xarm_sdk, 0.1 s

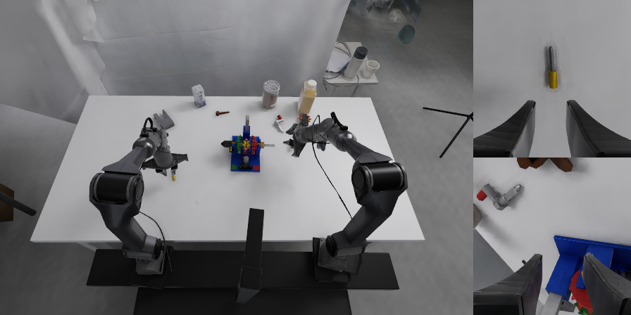R 411 -186 119, 45 39 -80, -89 28 -36, 35. L 292 270 74, 1 -1 -100, 22 -98 1, 23. Camera -173 38 927, 52 -2 -85, -1 -100 2
right.set_servo_cartesian([410.5, -186.2, 118.9, -155.6, 28.2, -95.3])
right.set_gripper_position(279)
left.set_servo_cartesian([292.0, 269.8, 73.6, 179.4, -0.2, 12.8])
left.set_gripper_position(184)

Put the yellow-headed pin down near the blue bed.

right.set_servo_cartesian([419.0, -210.1, 104.5, -165.6, 38.6, -102.0])
right.set_gripper_position(275)
left.set_servo_cartesian([291.5, 268.2, 65.3, 180.0, -0.2, 13.5])
left.set_gripper_position(176)
